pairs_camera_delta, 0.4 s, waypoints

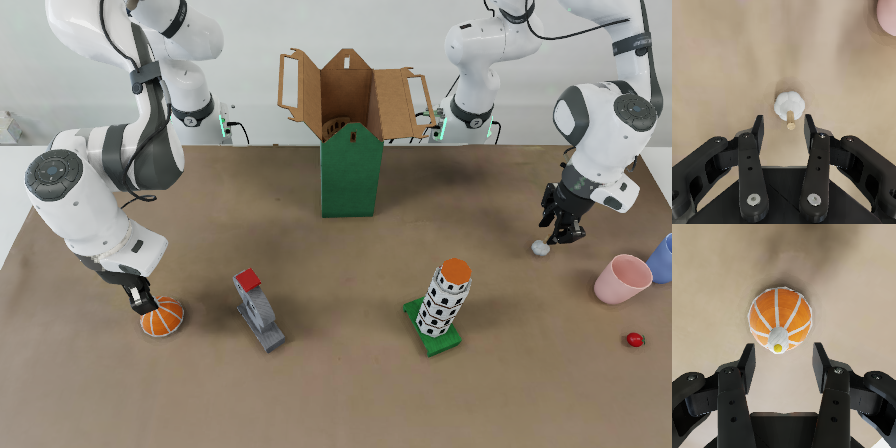R -350 133 833, -1 57 82, 48 72 -50, 51. L 471 18 996, -2 58 81, 9 81 -58, 44. Camera 878, 2 -58 -81

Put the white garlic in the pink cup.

R: position x=+0 y=+0 z=+0 rotation rx=-0.1 ry=-0.1 rz=+0.1 grip=-1 | L: position x=-1 y=+7 z=+3 rotation rx=+0.1 ry=-0.1 rz=+0.1 grip=-3
